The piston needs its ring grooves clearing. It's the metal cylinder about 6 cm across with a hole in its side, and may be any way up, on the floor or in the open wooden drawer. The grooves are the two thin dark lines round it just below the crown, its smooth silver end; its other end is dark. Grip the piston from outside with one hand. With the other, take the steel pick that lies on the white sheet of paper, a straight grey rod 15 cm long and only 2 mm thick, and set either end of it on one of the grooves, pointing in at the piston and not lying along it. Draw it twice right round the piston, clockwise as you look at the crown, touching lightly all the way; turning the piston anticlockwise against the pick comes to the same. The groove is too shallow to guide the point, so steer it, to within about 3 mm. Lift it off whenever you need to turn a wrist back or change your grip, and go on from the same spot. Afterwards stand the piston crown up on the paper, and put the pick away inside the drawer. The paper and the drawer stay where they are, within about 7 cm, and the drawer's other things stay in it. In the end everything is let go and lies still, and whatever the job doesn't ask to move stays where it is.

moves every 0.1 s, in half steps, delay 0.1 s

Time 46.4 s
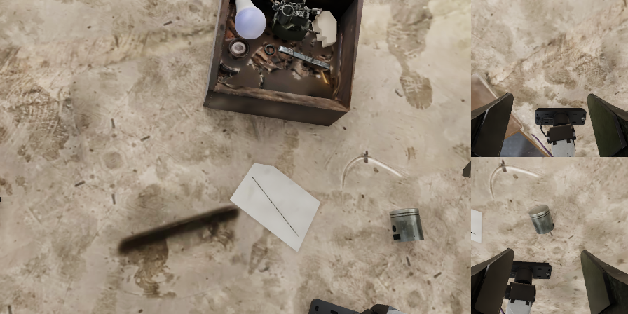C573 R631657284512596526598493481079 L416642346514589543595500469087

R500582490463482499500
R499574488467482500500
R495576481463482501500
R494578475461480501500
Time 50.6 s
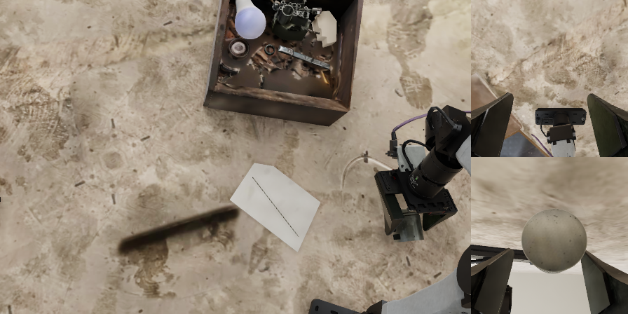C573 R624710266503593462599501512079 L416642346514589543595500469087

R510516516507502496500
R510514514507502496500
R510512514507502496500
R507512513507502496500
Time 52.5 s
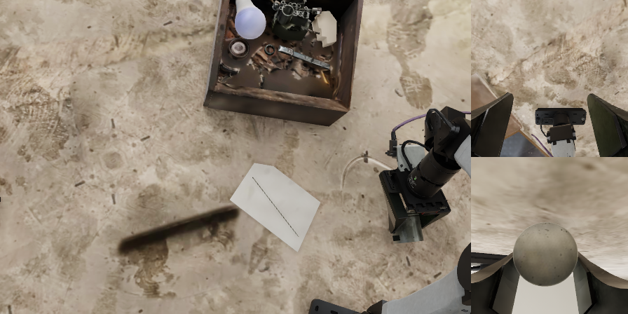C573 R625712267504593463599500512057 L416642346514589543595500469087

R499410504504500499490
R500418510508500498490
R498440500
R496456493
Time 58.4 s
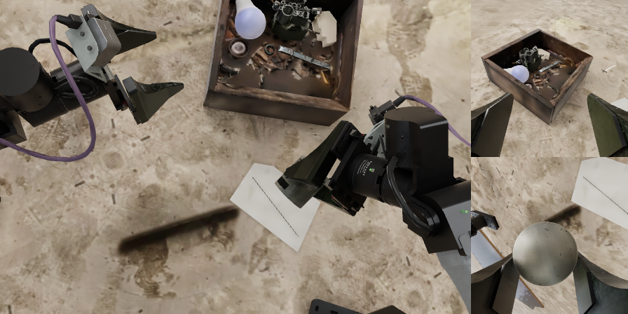C573 R555666282458582538575555464057 L503654320588491547547492412087

R421436565542532527490 L479424425506514449500
R419432563542530529490 L471428425502516450500
R416428560543530531490 L464430422500516451500
R419430555541526531490 L462436429499516455500
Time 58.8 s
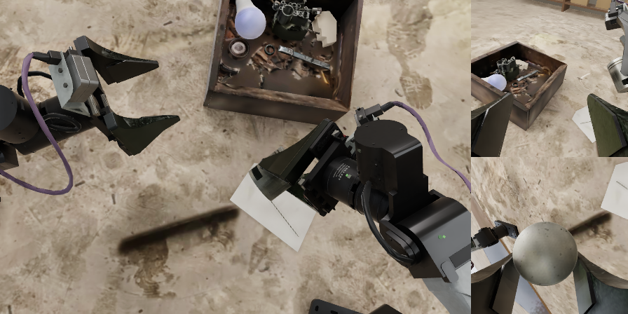C573 R545662284457576549568563463057 L502652309589479539538488408087

R414424552541526533490 L458440430499516455500
R412420553542528535490 L452446431498518457500
R413422550541526533490 L451450436496516460500
R410420553540528536490 L454450445495516462500
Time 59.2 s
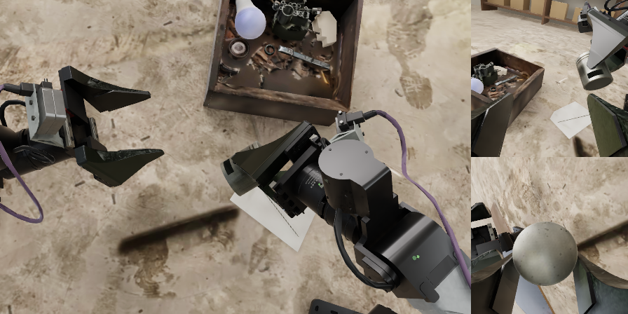C573 R532657284456566561560572466057 L497652295590468529524483405087

R409420557540532538490 L455452451493514465500
R411416557538530538490 L457460459493512471500
R414412552538528538490 L464462472494508475500
R424406550536524538490 L472462486495504479500
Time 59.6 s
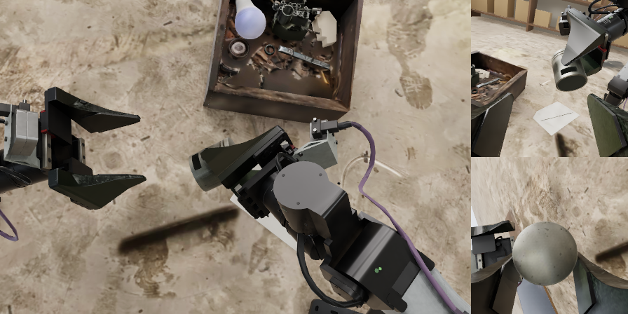C573 R521655285458558570555578469057 L493652287589461522515480403087

R429402546534522539490 L480466493496502483500
R436404542532518537490 L482470494496502484500
R442408539529516536490 L484472494497502486500
R451416535527514533490 L484472496497502486500
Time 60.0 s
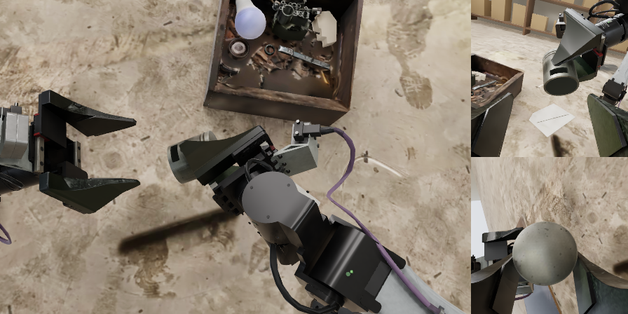C573 R514653287459552575550581471057 L492651286589459521513479403087

R454420530524512531490 L484472496497502486500
R455424527522510532490 L485472498497502486500
R454426524522508532490 L487472497497502486500
R452428524522508530490 L489474497497500488500
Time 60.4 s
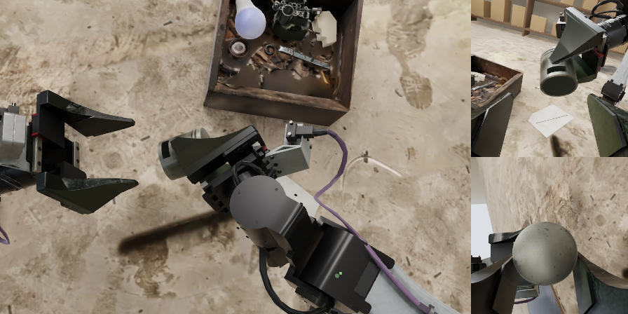C573 R511651288460549578548583472057 L491650286588457521513478403087

R452428522522506530490 L493484498498500492500
R456430523520508530490 L496492499
R463428524520508530490
R467428525519508528490
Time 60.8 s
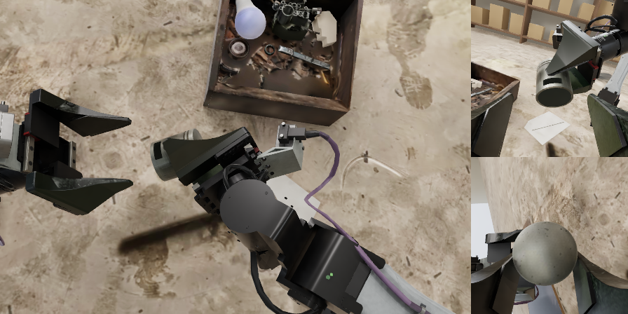C573 R508652287460548578547584473057 L490647285586453521511477403087

R469428524519508528490 L500504502
R469430524519506528490 L502504501
R469432524517506529490
R470436522517504527490
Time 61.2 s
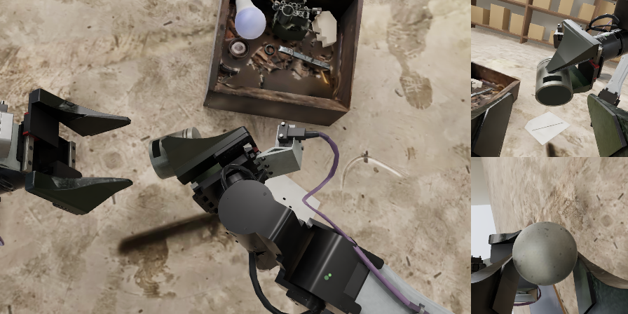C573 R508651288460546579546585474057 L490647285586453521511476403087

R476442518514504523490
R481452513513502519490
R486462510510502516490
R489474507507500513490
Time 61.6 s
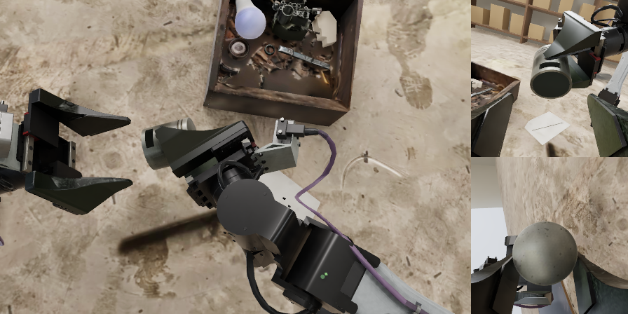C573 R505645290459540582540589477057 L490647285586453521511476403087

R493484504504500509490
R496492501
hold
R500504498
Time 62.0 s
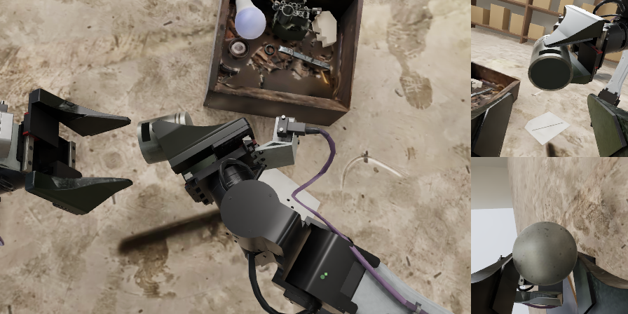C573 R504642291457535583535592480057 L490647285586453521511476403087

R501506498
R501508498
R501508498
R501508498
R501508498
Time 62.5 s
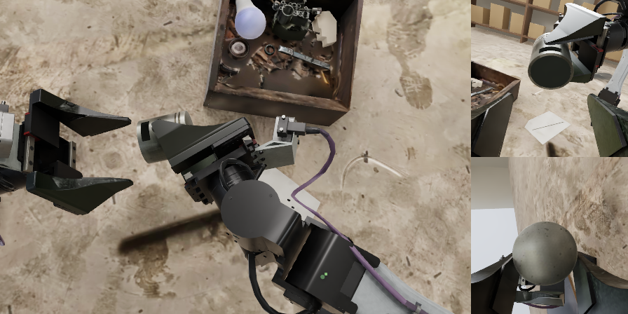C573 R504642291457535583534592480057 L490648285586454521511477403087

R501508498
R501508498
R501508498 L506500499500502502500
R501508498 L514500499
R501506498 L527492502499502504500
R501506498 L540482503
R500504498 L547468507
R500504498 L552476510
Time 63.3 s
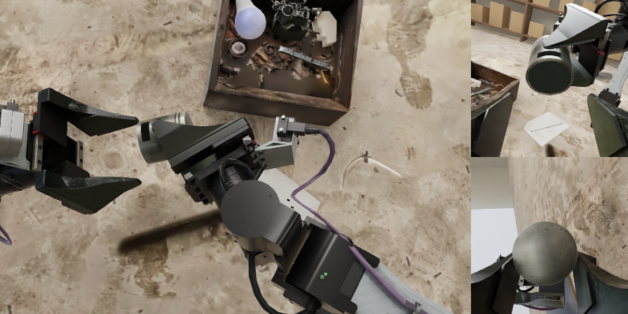C573 R504642291457535583535592480057 L493646286586454522511476404087

L552482510501502506500
L551478506501504506500
L542478504
L536484504501504504500
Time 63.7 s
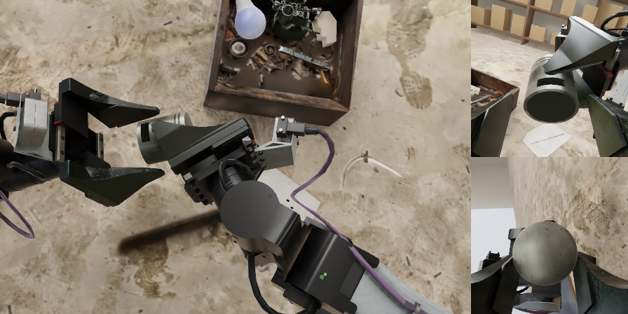C573 R504642291457535583535592480057 L500642288585453523512475404087

L525494500
L518502498501504506500
L512502497
L510498498
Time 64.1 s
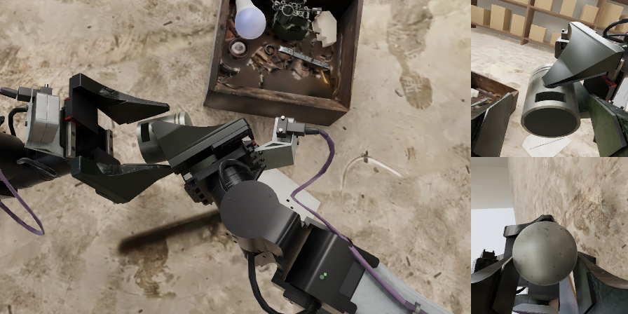C573 R504642291457535583535592480057 L503640289586454523512475404087

L510498498
L510498498
L507498496502502501460
L503502497500502502460
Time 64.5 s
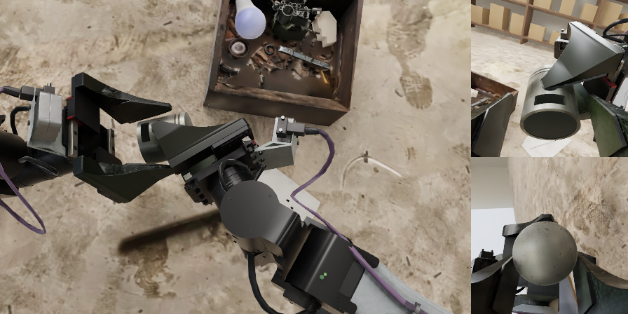C573 R504642290457535583535591479057 L504640289586454522512476404079

L501502498500500502460
L502502500500500502460
L502502500500500502460
L502502500502500500460
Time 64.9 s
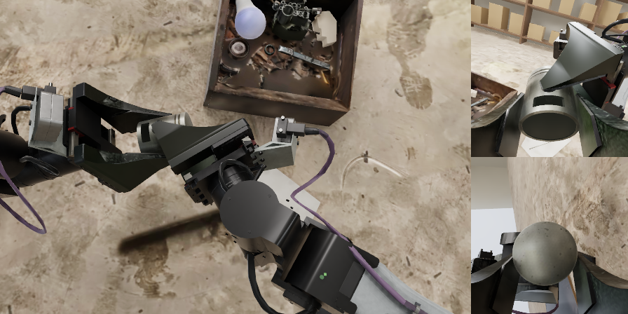C573 R504642290457535583535591479057 L504640289586455522511476404057

R500500500500498498530
R500500500500498498530
R500500500500498498527
L494484499501500494490
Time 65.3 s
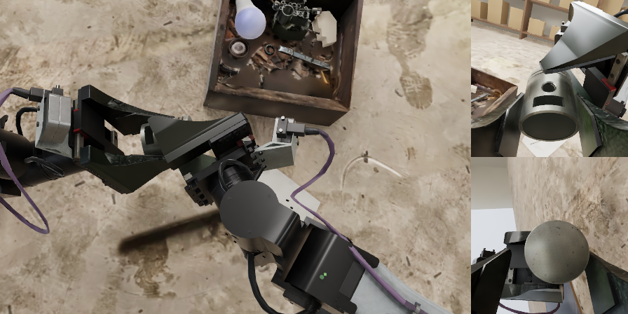C573 R504643290457535583535591479085 L505642288588457521512476404057

R502500501 L490476500502498491490
R504504501500500498500 L490476500502498491490
R515506494499504494500 L490476500502498491490
R525510486496508493500 L490476500502498491490
R530500470496506493500 L490476500502498491490
R534490461499504494500 L490476500500500492490
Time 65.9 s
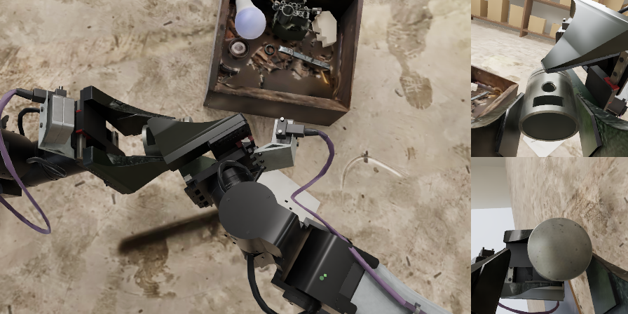C573 R504643289457537583536591478086 L505643288589458521512477404057

R536484462 L492478502500498492490
R534490471501506498500 L494484501501500494490
R532504478499508496500 L498494500
R527512483499506494500
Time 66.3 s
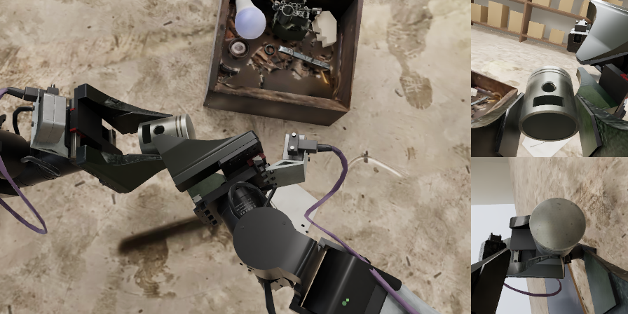C573 R506638283455535582534592480086 L504641288587455521511477403057

R525510486499506494500
R524506488499506494500
R523504486499506496500 L502504501
R523504486501506496500 L502504501
